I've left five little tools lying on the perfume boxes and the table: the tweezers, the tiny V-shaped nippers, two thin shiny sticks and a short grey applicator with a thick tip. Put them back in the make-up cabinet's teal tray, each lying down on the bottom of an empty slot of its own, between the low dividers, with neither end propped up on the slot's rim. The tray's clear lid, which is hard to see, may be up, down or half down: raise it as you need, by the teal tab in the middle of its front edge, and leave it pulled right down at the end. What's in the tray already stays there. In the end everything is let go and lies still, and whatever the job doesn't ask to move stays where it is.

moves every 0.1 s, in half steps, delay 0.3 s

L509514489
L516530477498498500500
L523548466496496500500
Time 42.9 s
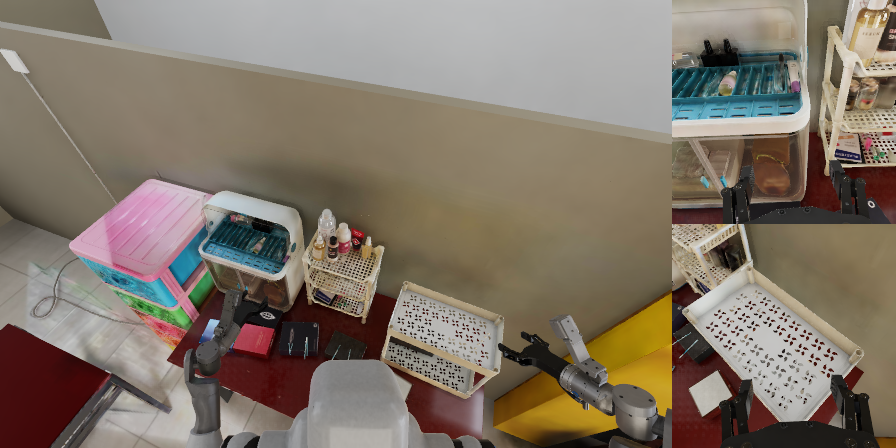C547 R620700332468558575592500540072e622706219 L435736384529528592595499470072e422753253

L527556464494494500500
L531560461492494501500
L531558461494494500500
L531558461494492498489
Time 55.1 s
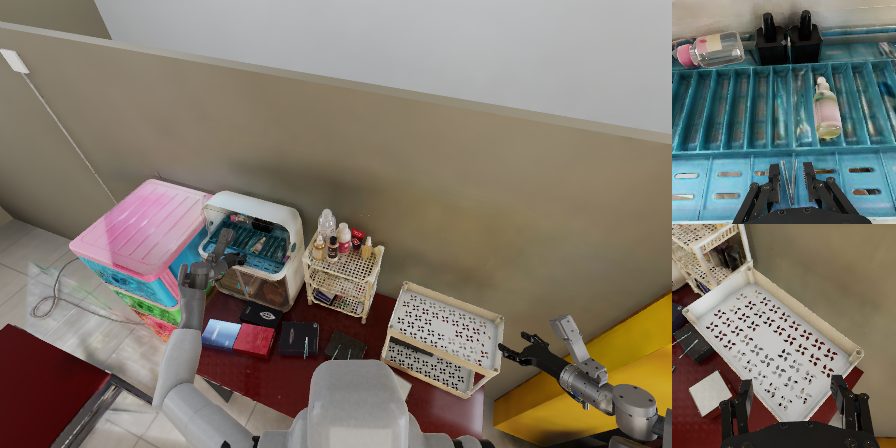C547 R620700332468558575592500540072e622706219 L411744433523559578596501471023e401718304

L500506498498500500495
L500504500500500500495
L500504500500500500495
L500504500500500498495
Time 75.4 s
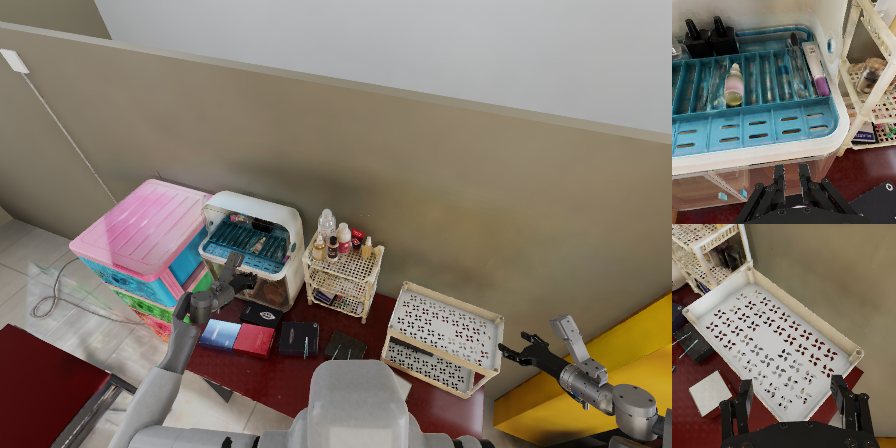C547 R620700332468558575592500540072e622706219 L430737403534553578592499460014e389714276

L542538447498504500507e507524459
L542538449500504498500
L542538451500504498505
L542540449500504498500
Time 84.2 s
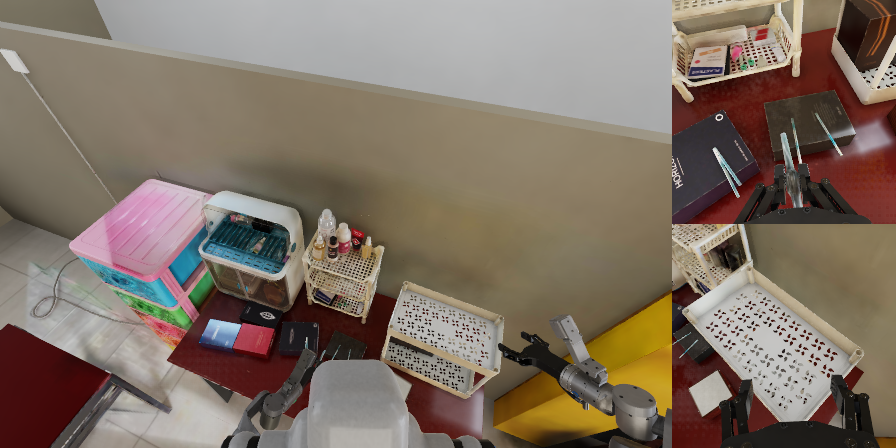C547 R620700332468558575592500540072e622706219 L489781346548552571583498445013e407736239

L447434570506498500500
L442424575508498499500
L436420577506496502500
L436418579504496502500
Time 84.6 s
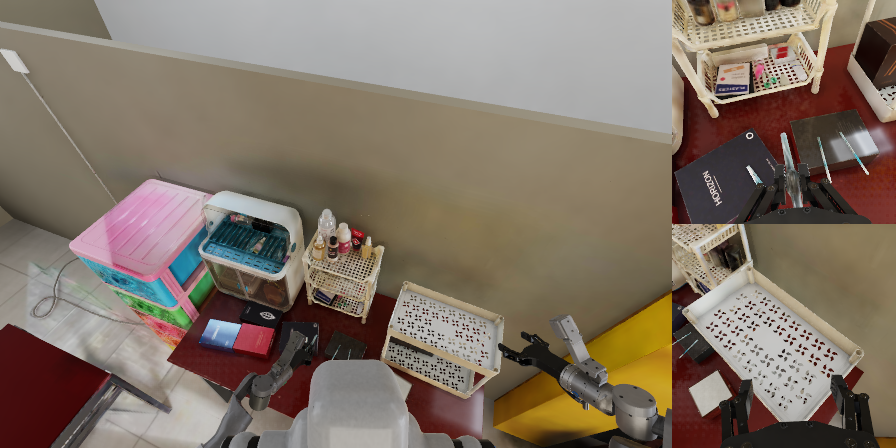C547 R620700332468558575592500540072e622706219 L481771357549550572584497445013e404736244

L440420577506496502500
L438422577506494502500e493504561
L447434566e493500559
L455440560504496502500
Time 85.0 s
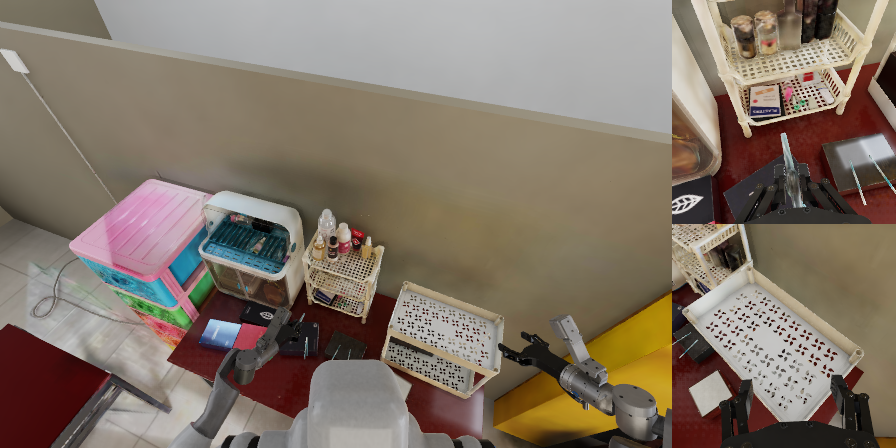C547 R620700332468558575592500540072e622706219 L470756372548548573585498447013e401736254

L458452555
L462456555502498502500
L462462555500496502500
L464462557
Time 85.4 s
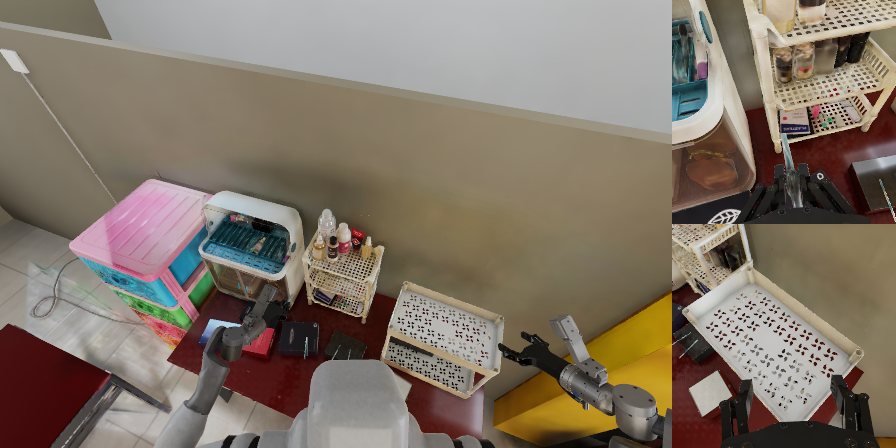C547 R620700332468558575592500540072e622706219 L460745384545547575586499449013e400735265

L464468559e482464550
L465472561500496500500e484462549
L463478563
L467478565
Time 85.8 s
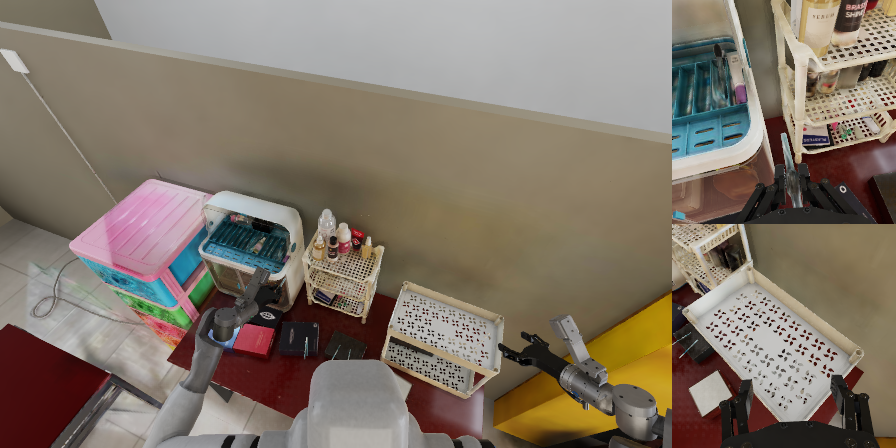C547 R620700332468558575592500540072e622706219 L453738395544548576587500450013e398732275

L469484569500498502500
L471486570
L477492568498498500500
L475494570
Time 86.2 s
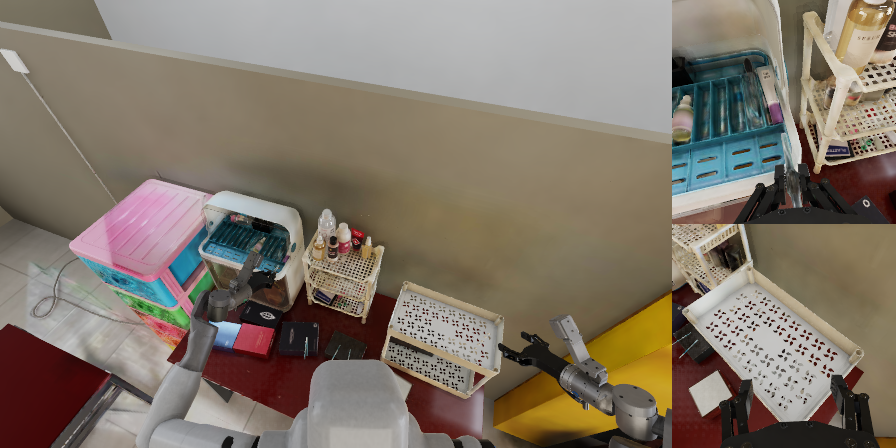C547 R620700332468558575592500540072e622706219 L446734408542549577588500452013e396726285

L481500570498498500500
L484504572
L489508567
L492510557500498500500
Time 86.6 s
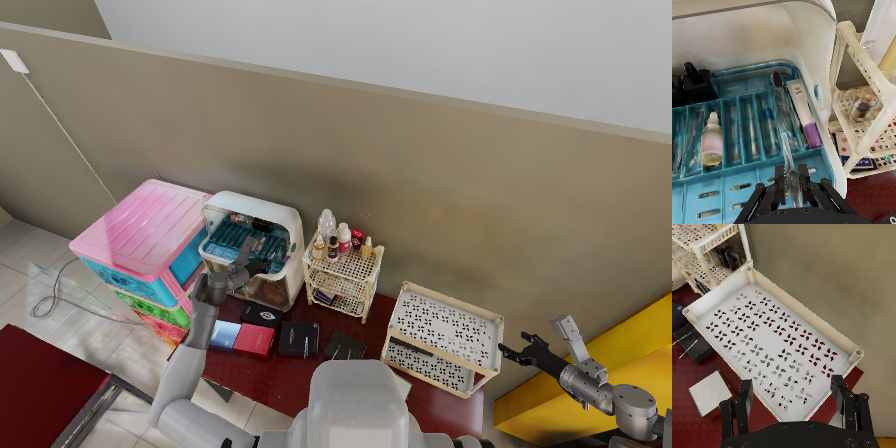C547 R620700332468558575592500540072e622706219 L441734421541550576588500453013e400723296

L495508542
L501508532
L498508528498500500500
L502510522
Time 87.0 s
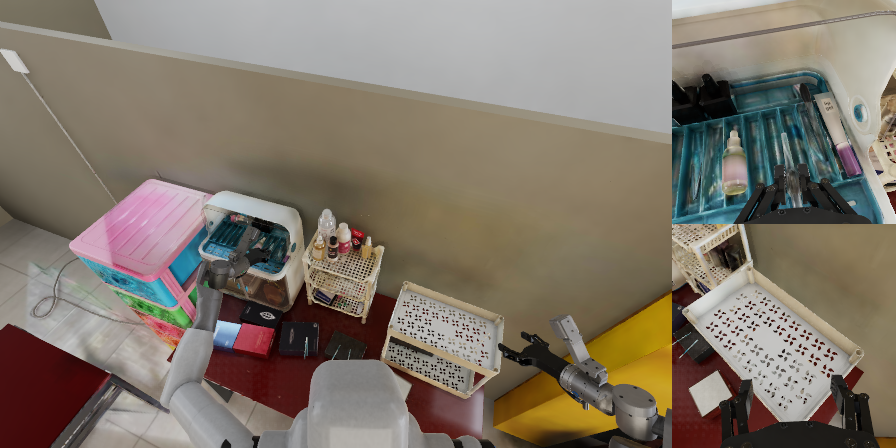C547 R620700332468558575592500540072e622706219 L438736434540551577589501454013e404721306

L501502516
L501504512
L501504512
L503506514
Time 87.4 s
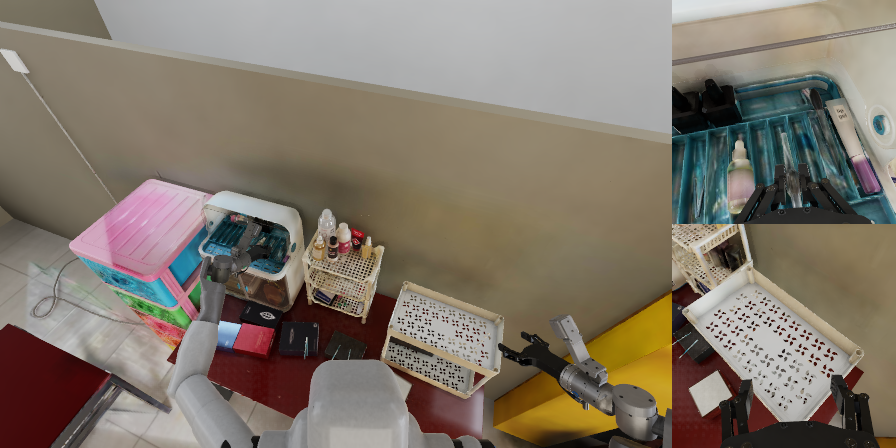C547 R620700332468558575592500540072e622706219 L438738439539552576589500454013e407720311

L503502510
L503504508
L503506510
L505504508
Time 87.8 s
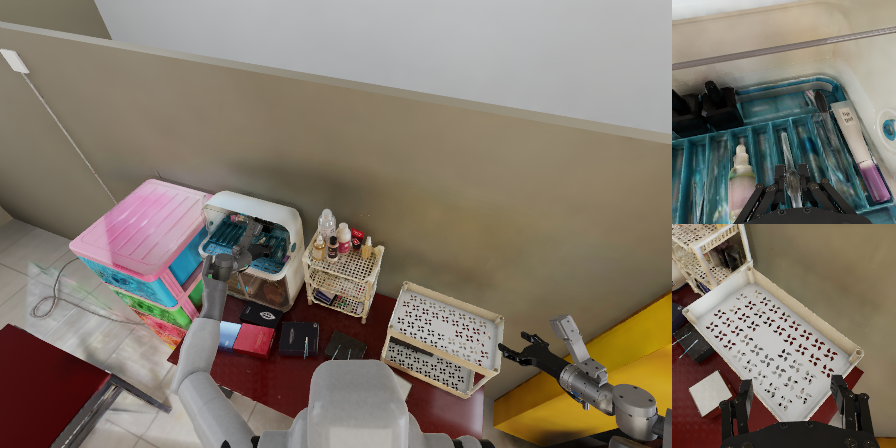C547 R620700332468558575592500540072e622706219 L438739441539552576589500454013e409719312

L502500504
hold
hold
hold
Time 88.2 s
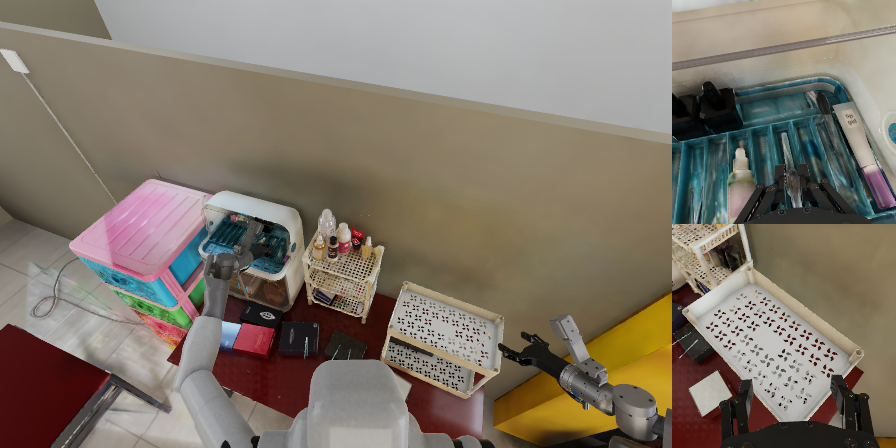C547 R620700332468558575592500540072e622706219 L439740442539552576589500454013e410719313

hold
L502498500500500500514
L502498500500498500508
hold
hold
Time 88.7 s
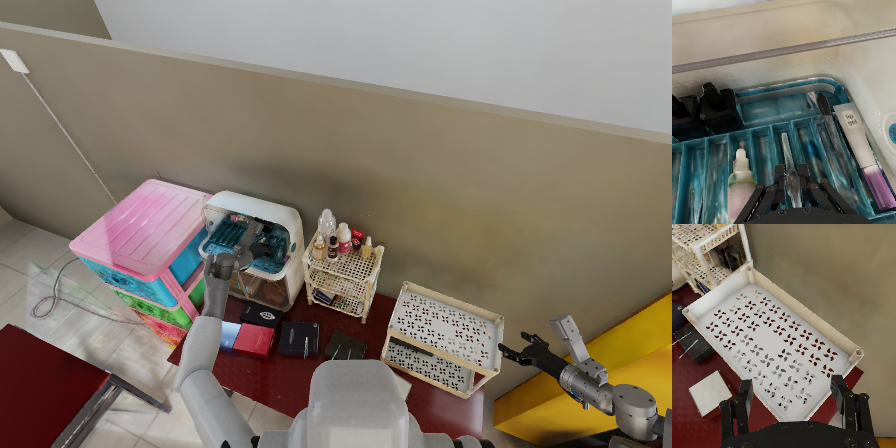C547 R620700332468558575592500540072e622706219 L439740442539551576589500454014e410719314

hold
hold
L498492480
L497482462
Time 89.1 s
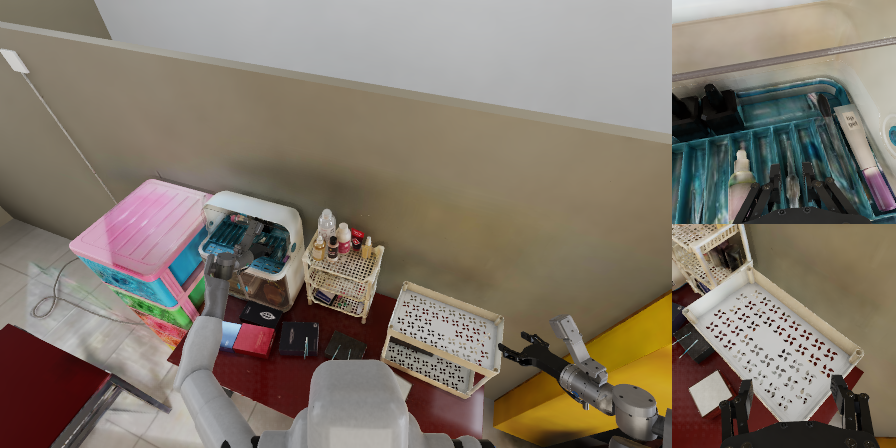C547 R620700332468558575592500540072e622706219 L439740443539551577589500455021e409719313

L498478448
L507476439500502498500
L517480434
L519484434500500498500
L525488436
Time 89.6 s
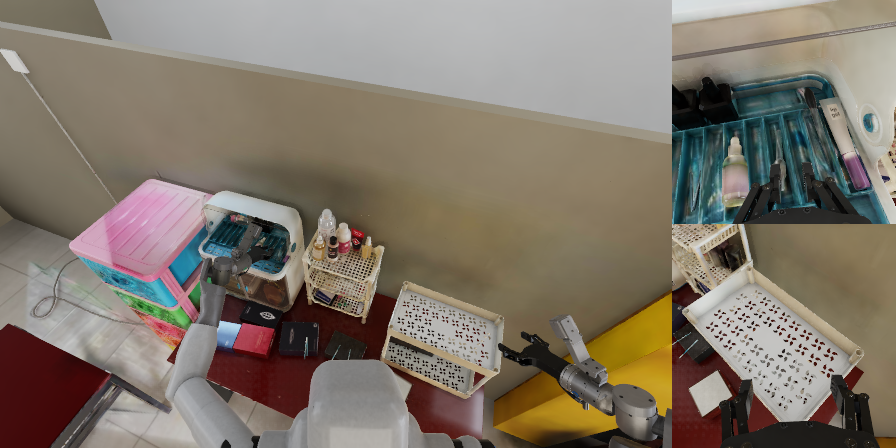C547 R620700332468558575592500540072e622706219 L439736434539551576589499455021e406721307

L527492436500500498500
L531494435500500496500
L531500435
L533504437500502496500e484508453
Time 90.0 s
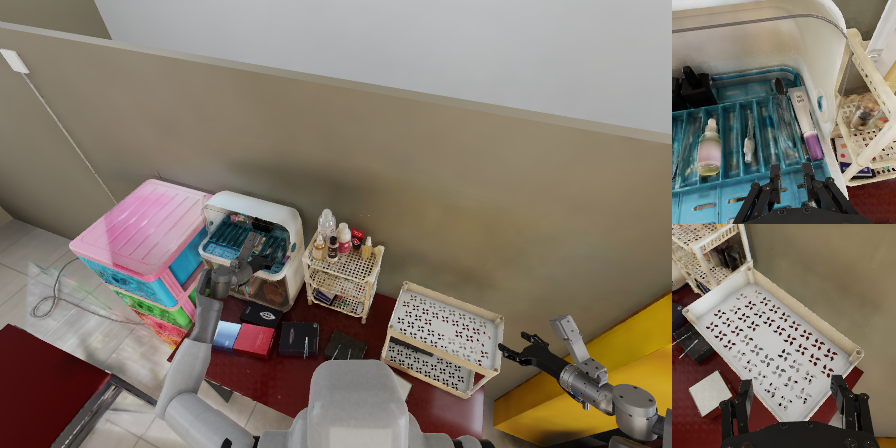C547 R620700332468558575592500540072e622706219 L444733421540551576589497455021e401725298

L535506437e482502453
L532512441498500498500
L538516441
L540520443498500496500
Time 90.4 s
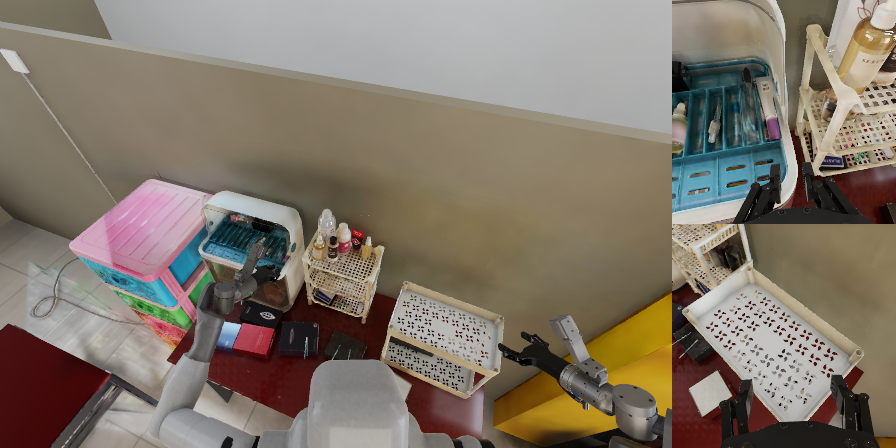C547 R620700332468558575592500540072e622706219 L451732409542550576589494454021e400729290

L542524443500502494500e486500453
L542528445500502494500e482490453
L536534447498500498500
L542536449498502496500
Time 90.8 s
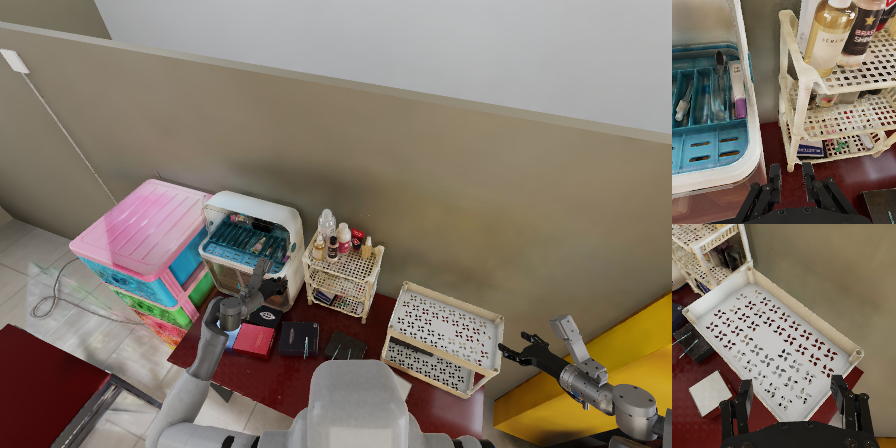C547 R620700332468558575592500540072e622706219 L458735397544549575589491454021e399732281

L542536451498502494500
L540538451
L540540453498500496500e503508464
L543542455498500494500e503506466
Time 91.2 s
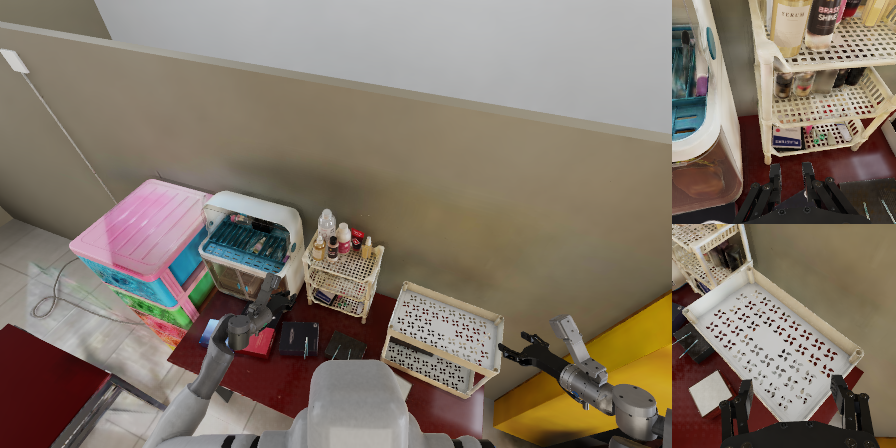C547 R620700332468558575592500540072e622706219 L466741387546548575588488454021e398733273

L542546453
L542546453498502496500
L545546454496502494500
L543548457496500494500
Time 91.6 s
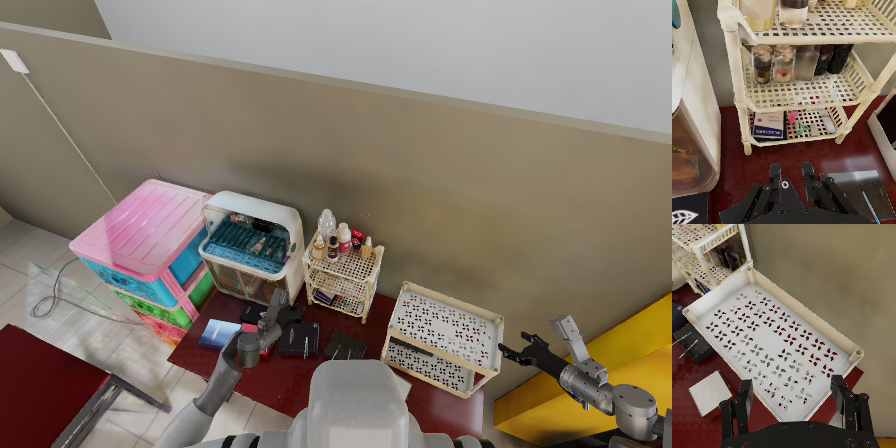C547 R620700332468558575592500540072e622706219 L474749378547547575588485455021e399735265

L543546457
L543548455496502496500
L544548452496502494500
L543546455498500494500
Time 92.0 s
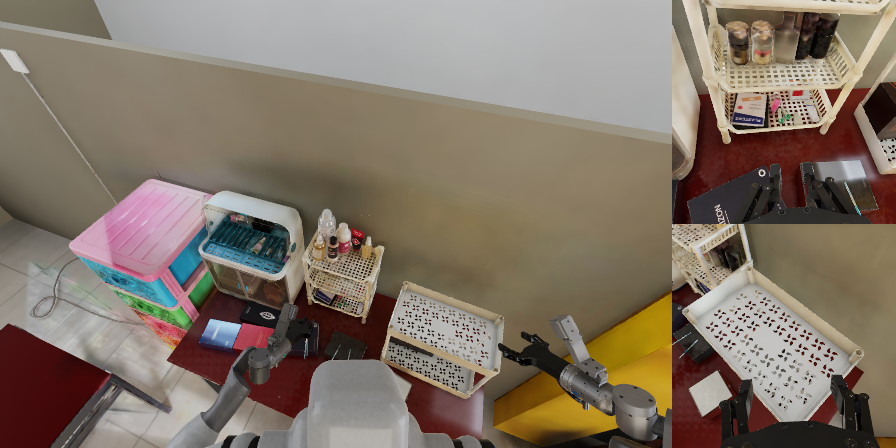C547 R620700332468558575592500540072e622706219 L482757370548547574587482455021e402737259

L544546452496500494500
L542546453
L543546455498500496500
L543548455
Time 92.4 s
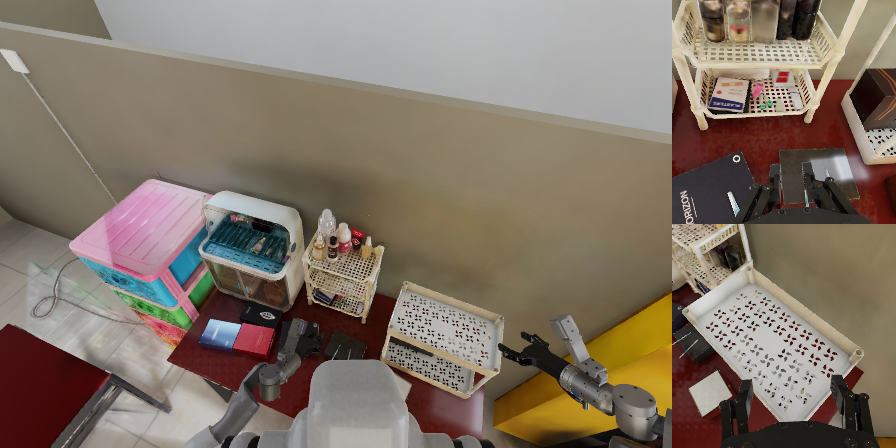C547 R620700332468558575592500540072e622706219 L490766362549546574587479455021e404739254

L540550453494500496500
L538550453494500496500
L539550455496498496500
L537550459e528514474
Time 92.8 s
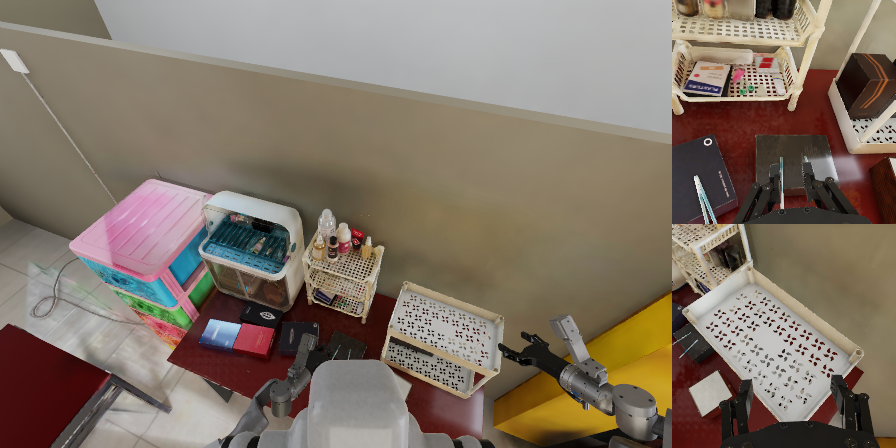C547 R620700332468558575592500540072e622706219 L498774353550545574586477455021e408741249

L531546465
L522536476
L517530483498500498500
L515526487
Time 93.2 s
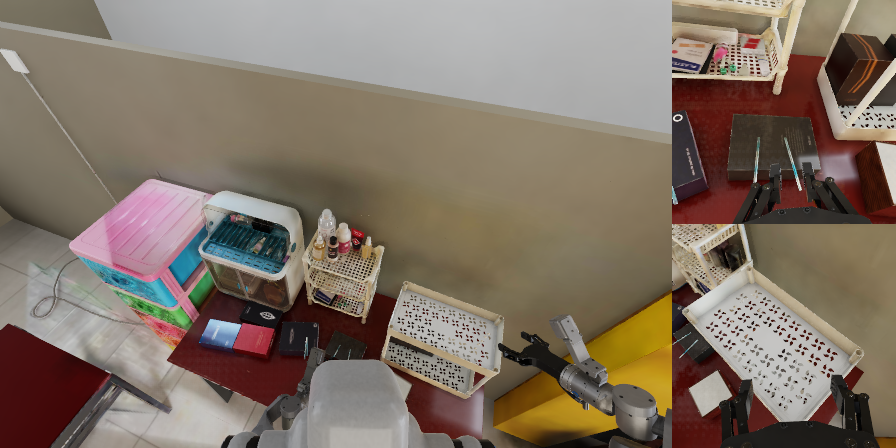C547 R620700332468558575592500540072e622706219 L505783346550546574587475457021e412744245

L513524489
L508516493
L506514496
L506514498
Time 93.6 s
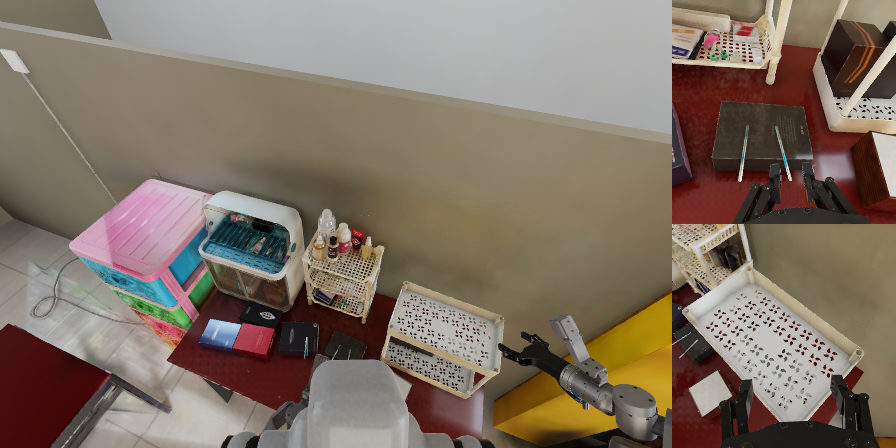C547 R620700332468558575592500540072e622706219 L509789343550546573587474457021e415745243

L506516498
L506516502
L504516502
L504510502
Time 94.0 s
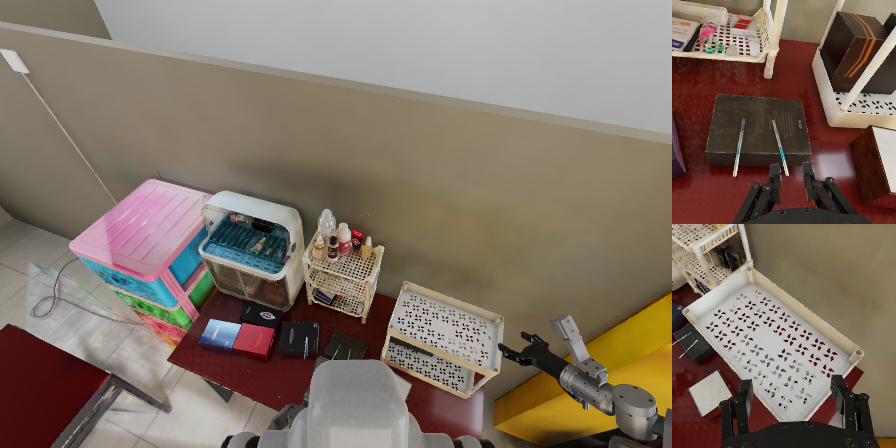C547 R620700332468558575592500540072e622706219 L510791342550546573587473457021e416746243

L502504502
hold
hold
hold
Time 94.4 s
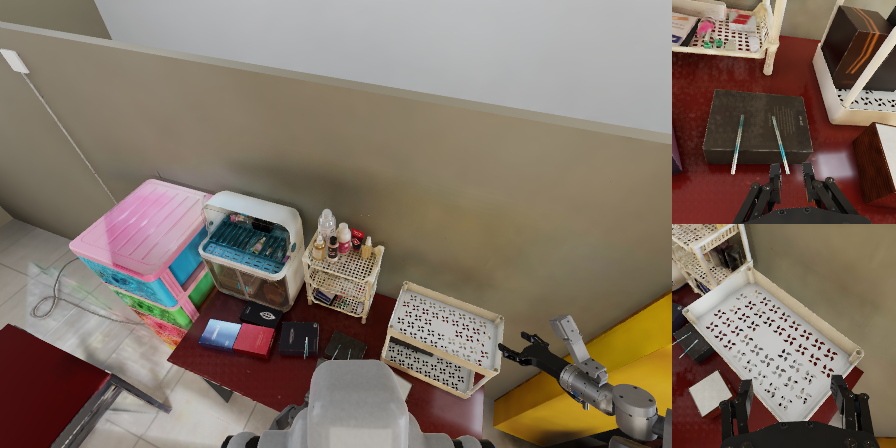C547 R620700332468558575592500540072e622706219 L510794342550546573587473458021e417747243

L502510504495494488500
L504520506490488477500
L502526506490486473500
L502528506490486473500
L500530506490484473500
L501530508490484473500
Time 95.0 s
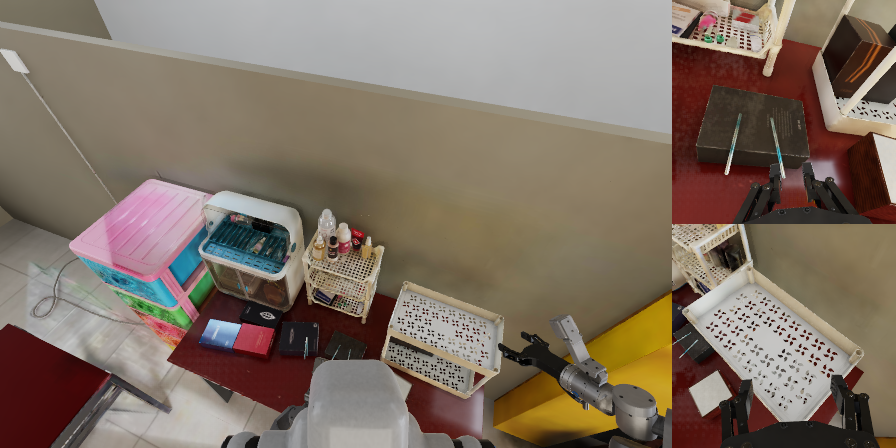C547 R620700332468558575592500540072e622706219 L512795343552543574585462463021e419748242

L505532510490486477500
L505530514490488479500
L509524517495494486500
L508516521
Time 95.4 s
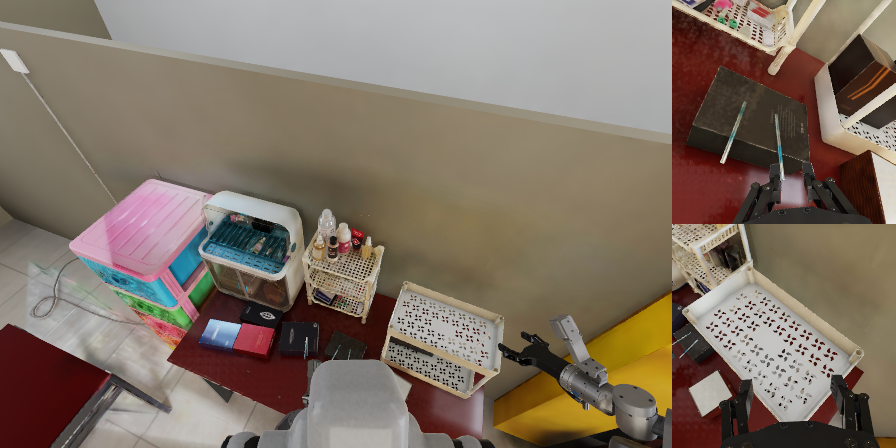C547 R620700332468558575592500540072e622706219 L513801345552538577578443475021e424750239

L510512521
L512512519
L509508511500500500494
L504502504500500500494
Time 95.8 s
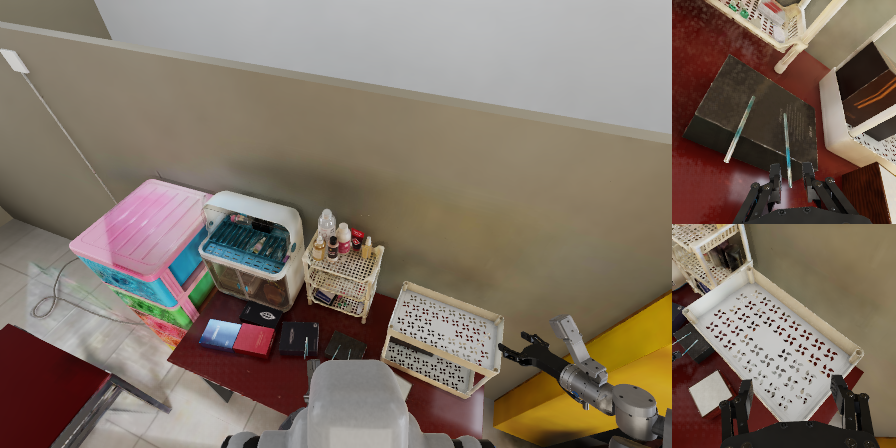C547 R620700332468558575592500540072e622706219 L514805348552536578574436480021e429753240

L502500500500500500489
L502500500500500500491
L502500500500500500492
L500500500500500500495
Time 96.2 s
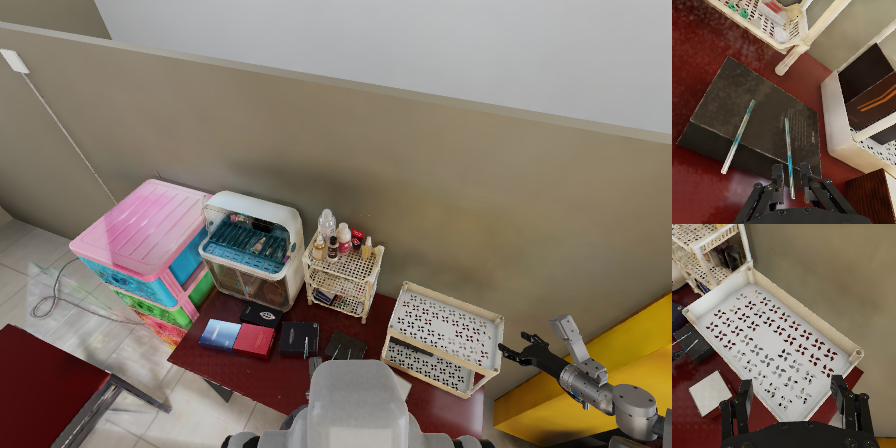C547 R620700332468558575592500540072e622706219 L515806350552536578574436480015e430754242

L500502500
hold
hold
hold
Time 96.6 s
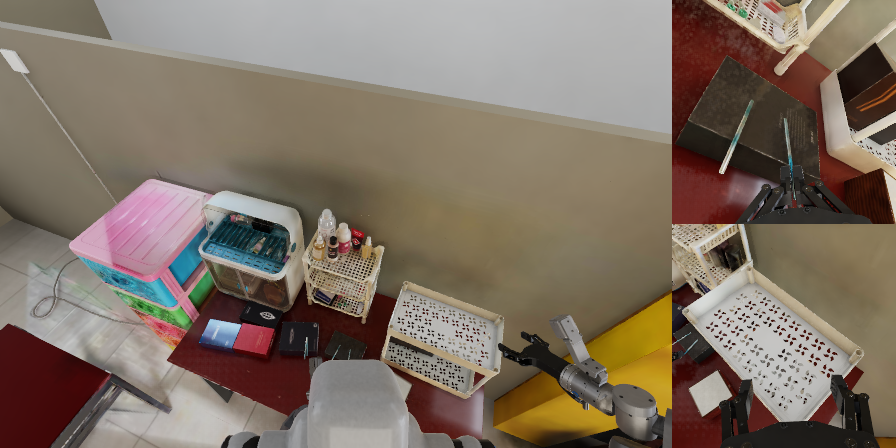C547 R620700332468558575592500540072e622706219 L516806350552536578574436480003e431754242

L500488500500500500504
L500476500
L496448498
L492434497
L482420499e484484477
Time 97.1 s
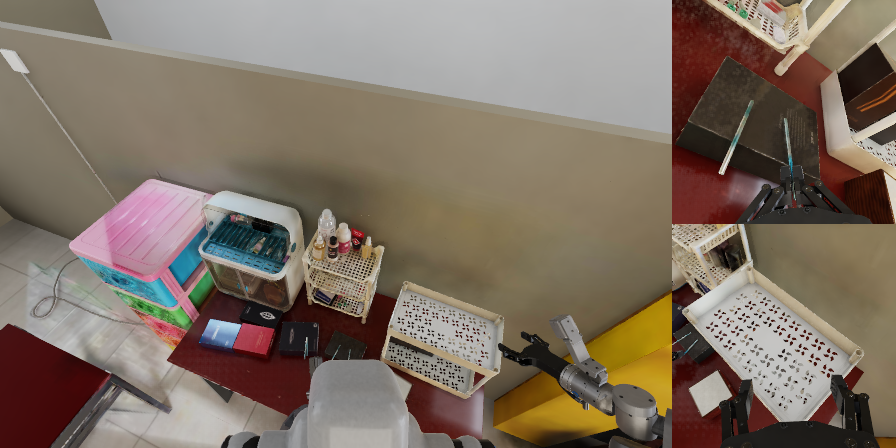C547 R620700332468558575592500540072e622706219 L516805350552536578574436480002e430754242

L476414500e482482477
L472428502
L476444502
L484472501
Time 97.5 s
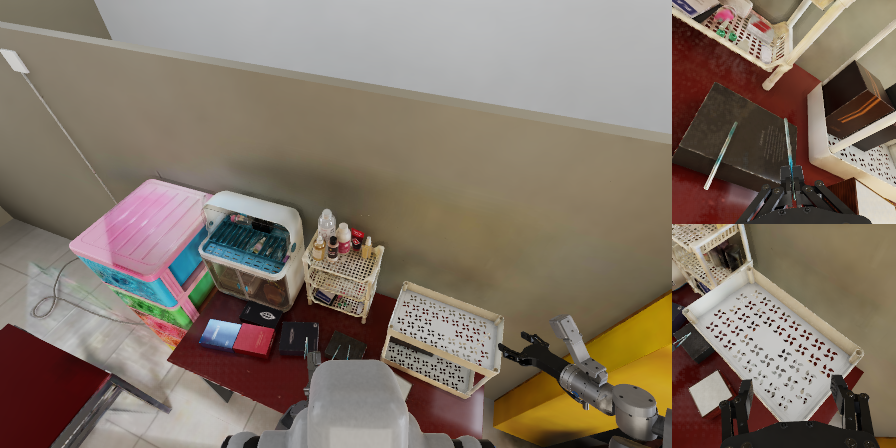C547 R620700332468558575592500540072e622706219 L514792350552536577574436480002e427751239

L494490500
hold
hold
hold
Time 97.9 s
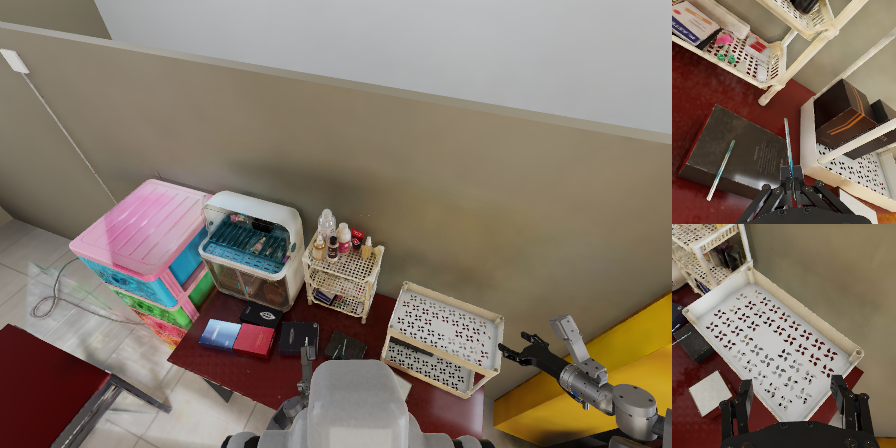C547 R620700332468558575592500540072e622706219 L510783350552535578574436480002e424749238

L487486507
L473474516500500504500
L452456532505500508500
L439442543505502510500
L426432552507502513500
L420426554509500515500
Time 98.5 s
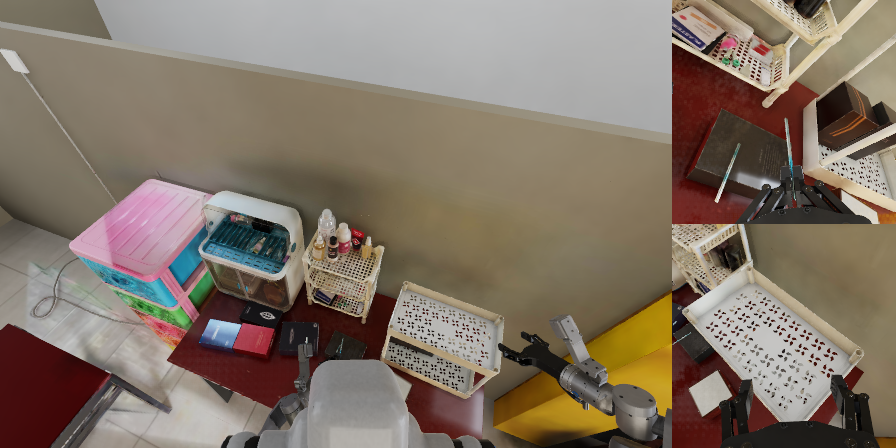C547 R620700332468558575592500540072e622706219 L506780352551537577575437480002e422748239

L418424555509500515500
L420424554509502515500
L418424555507500515500
L418426555507500517500e477492536
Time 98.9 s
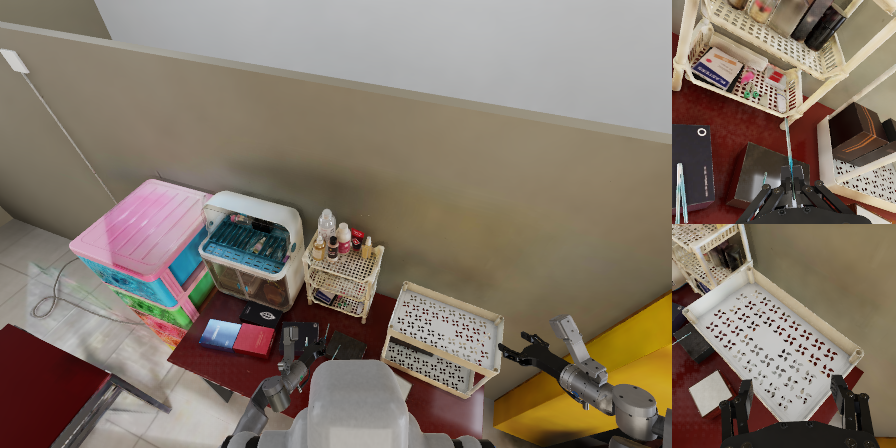C547 R620700332468558575592500540072e622706219 L492768361549540578580444478002e414745244

L426430550509500515500e481492536
L429436548507498513500
L437450543505500514500
L443454543505500512500
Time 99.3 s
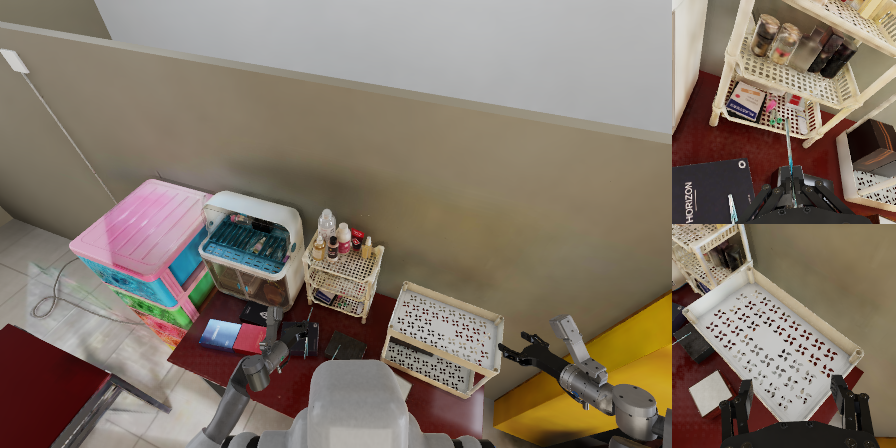C547 R620700332468558575592500540072e622706219 L477754371546542578585454475002e408742251

L449458540505500512500
L449460540505500512500
L449462542503500512500
L449464546503500512500
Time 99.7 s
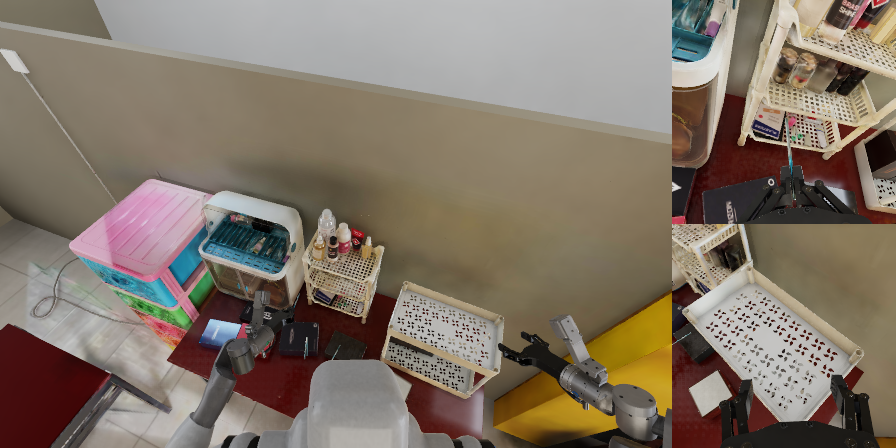C547 R620700332468558575592500540072e622706219 L465745378543544579589462473002e403739259

L454466550503500512500
L456470550503500512500
L458474553501502514500
L460478557501502514500
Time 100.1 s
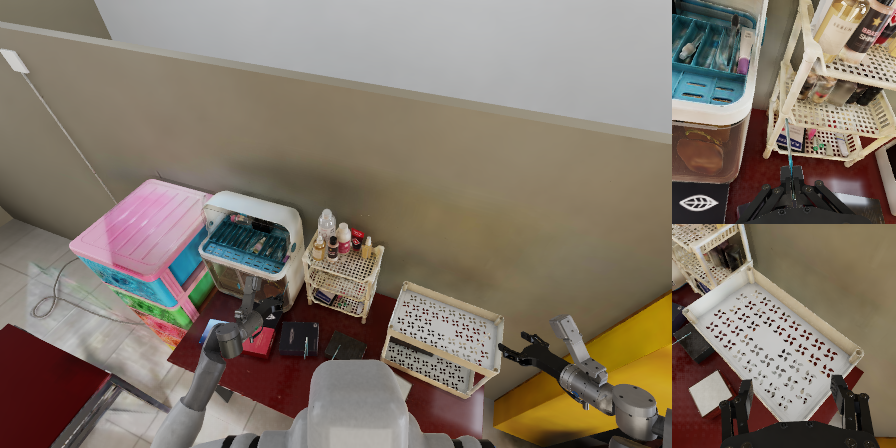C547 R620700332468558575592500540072e622706219 L455738387539546580591470472002e399734267

L465482563501502514500
L469486563501502514500e486456555
L475490566499502514500e493460559
L475494568499502514500
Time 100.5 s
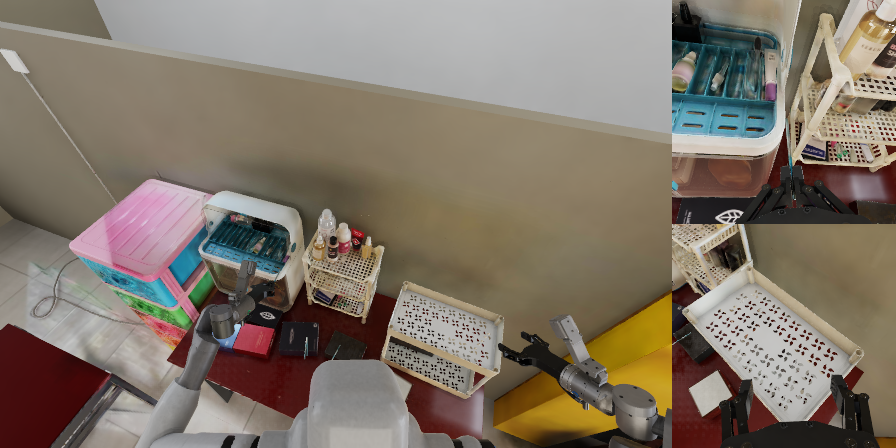C547 R620700332468558575592500540072e622706219 L447734397536549579593480471002e396728277

L487496569499504512500
L491500569499504512500
L497504570499504510500
L499508568499504508500e519472561
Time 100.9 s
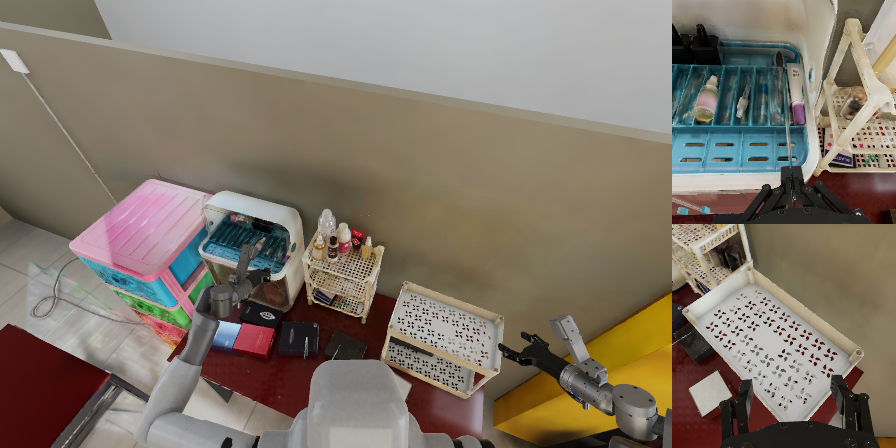C547 R620700332468558575592500540072e622706219 L442733411532553578594489469002e395722289

L505510562499504508500e518472553
L502510552499502508500
L507508540
L504508532500500502500
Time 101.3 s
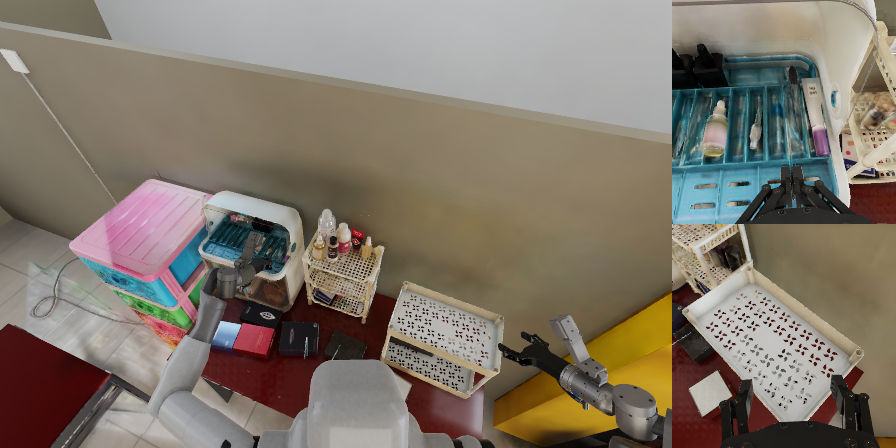C547 R620700332468558575592500540072e622706219 L441735424530557577594496466002e400719300

L504508526
L506508520498502502500
L503504514e501486512
L503504512
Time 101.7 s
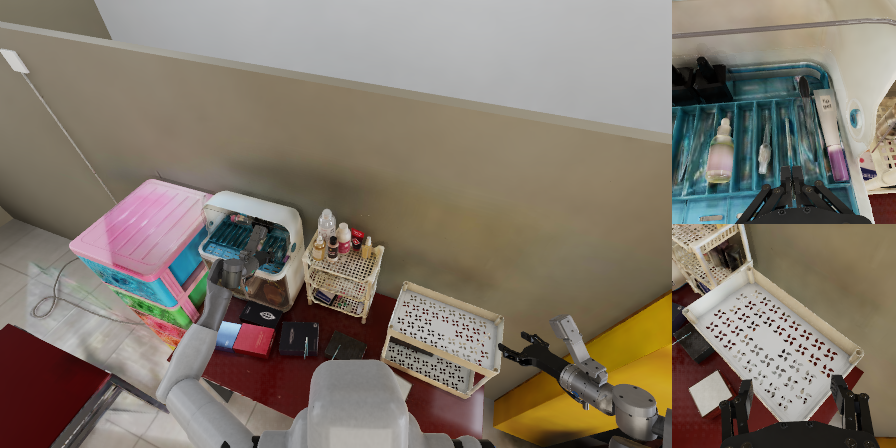C547 R620700332468558575592500540072e622706219 L442738432528558576594499466002e403717307

L501506512
L501506512
L505506512
L503506512
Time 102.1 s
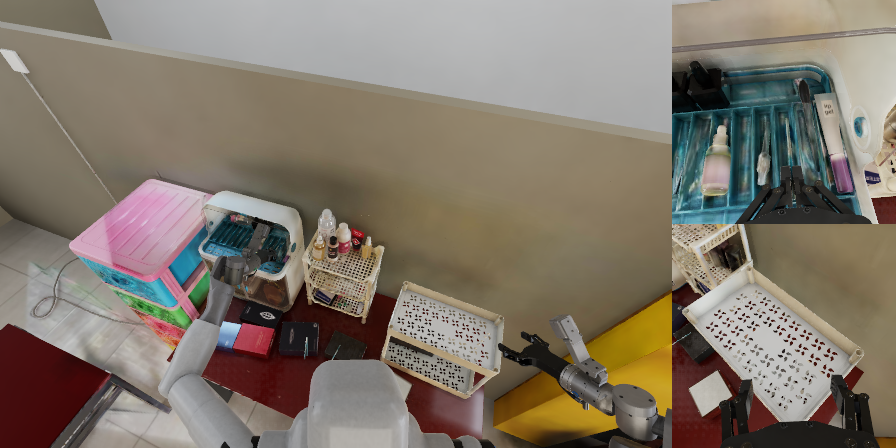C547 R620700332468558575592500540072e622706219 L443739434529559576594500465002e404715310

L503504508
L502500504
hold
hold
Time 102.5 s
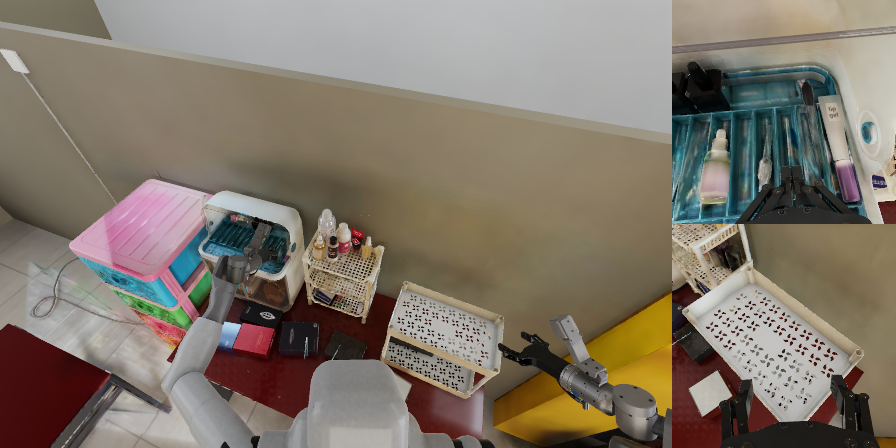C547 R620700332468558575592500540072e622706219 L443741436528559576594500465002e406716311

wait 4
L500500500500500500514
L500500500500500500508
hold
hold
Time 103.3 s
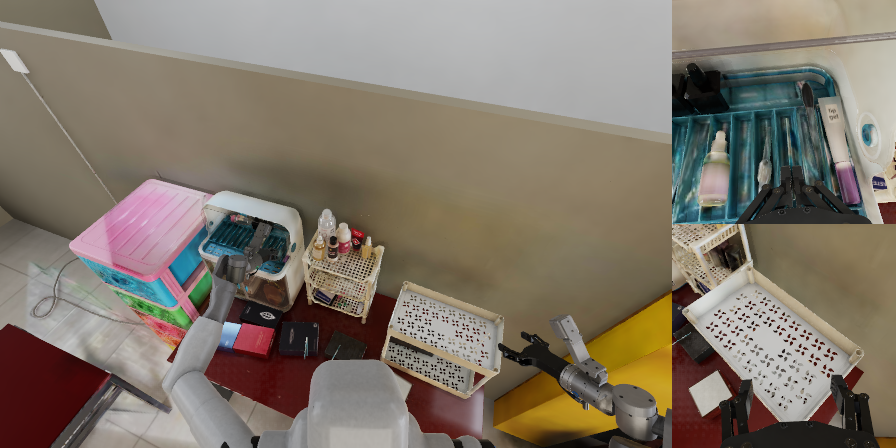C547 R620700332468558575592500540072e622706219 L443740437529559576594500465004e406715311

hold
hold
L497490482
L495482464
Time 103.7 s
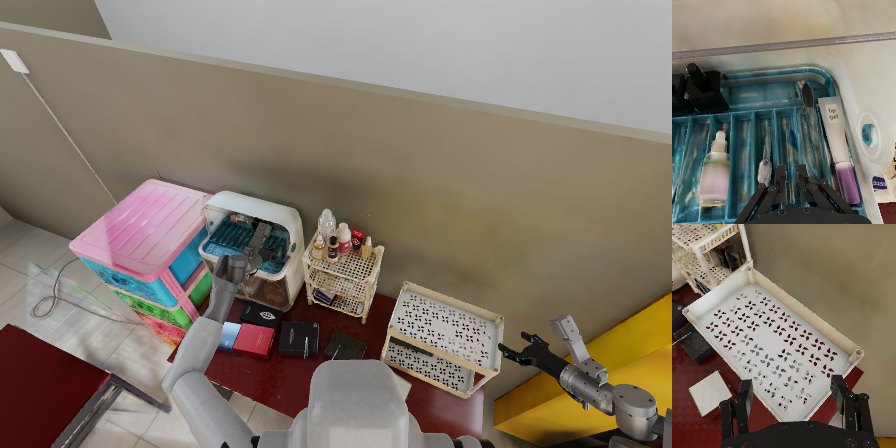C547 R620700332468558575592500540072e622706219 L443740437529559576594500465011e406715311

L496476448502500502500
L503478440
L511482433502504500500
L515484433
